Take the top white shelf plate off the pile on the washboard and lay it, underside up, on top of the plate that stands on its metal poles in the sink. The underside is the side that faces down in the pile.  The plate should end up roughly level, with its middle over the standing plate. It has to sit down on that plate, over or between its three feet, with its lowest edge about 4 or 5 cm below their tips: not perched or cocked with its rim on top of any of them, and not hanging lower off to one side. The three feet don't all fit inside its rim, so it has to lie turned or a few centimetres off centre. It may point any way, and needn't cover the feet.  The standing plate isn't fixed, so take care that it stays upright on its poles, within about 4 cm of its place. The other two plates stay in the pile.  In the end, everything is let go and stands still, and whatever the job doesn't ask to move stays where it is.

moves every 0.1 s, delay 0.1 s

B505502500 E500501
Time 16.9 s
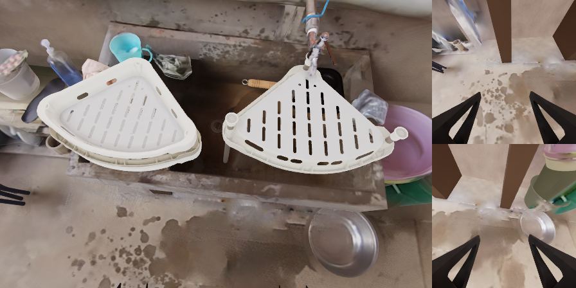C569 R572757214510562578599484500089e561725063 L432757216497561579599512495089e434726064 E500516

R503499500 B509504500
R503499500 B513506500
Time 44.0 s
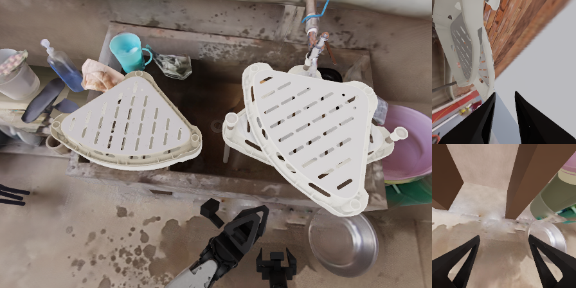C569 R558757245510562578599484500089e547725094 L525631265542422546444438445035e433704161 E500516

L502500499
L502499499
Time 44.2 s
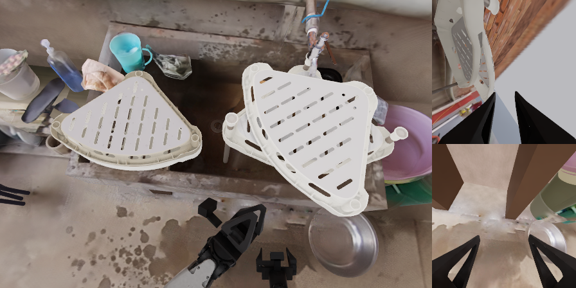C569 R558757245510562578599484500089e547725094 L524632265542422547445438445035e433704160 E500516

hold
hold
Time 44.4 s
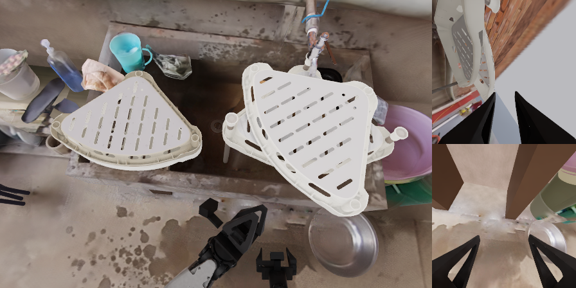C569 R558757245510562578599484500089e547725094 L525632265542422547444437445035e434704160 E500516

hold
hold
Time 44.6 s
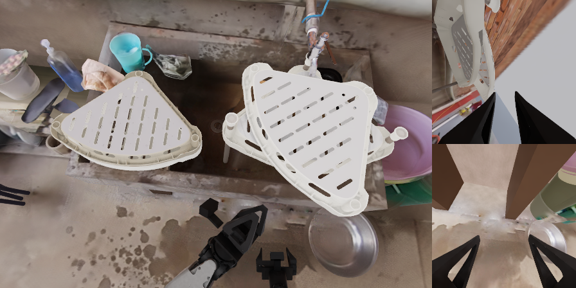C569 R558757245510562578599484500089e547725094 L525632265542422547444437445035e434704160 E500516

hold
hold
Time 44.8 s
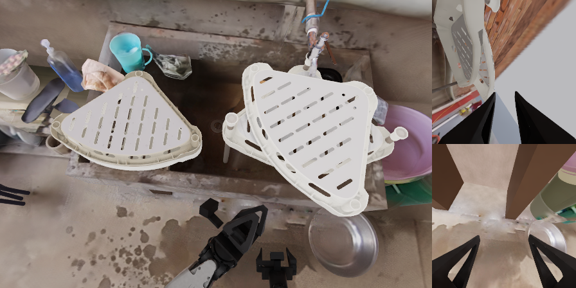C569 R558757245510562578599484500089e547725094 L525632265542422547444437445035e434704160 E500516

hold
hold
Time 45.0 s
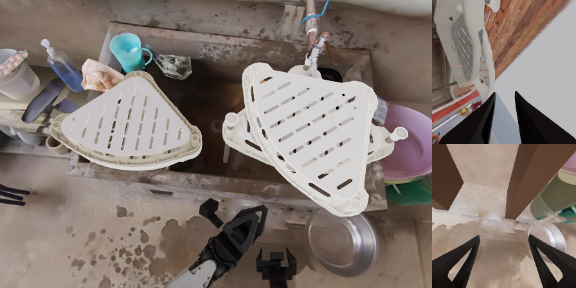C569 R558757245510562578599484500089e547725094 L525632265542422547444437445035e434704160 E500516

hold
hold
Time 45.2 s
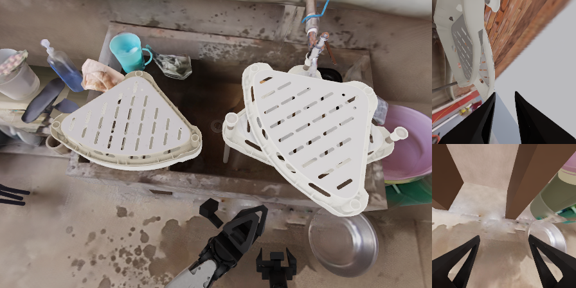C569 R558757245510562578599484500089e547725094 L525631265542422547444437445035e434704160 E500516

hold
hold
